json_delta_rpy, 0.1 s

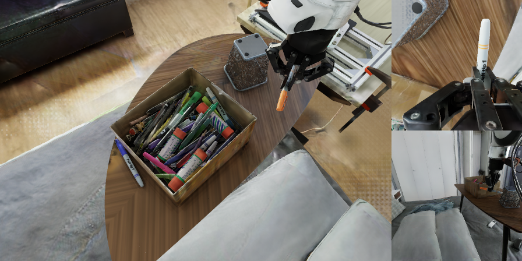R 465 146 113, 8 5 -100, -43 91 1, 11. Camera 848 274 581, -30 -34 -89, -74 67 -1

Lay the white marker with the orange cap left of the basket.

{"arm": {"position": {"x": -3.5, "y": 0.8, "z": -18.5}, "rotation": {"roll": 0.3, "pitch": -0.2, "yaw": -0.5}, "grip": 0.00}}
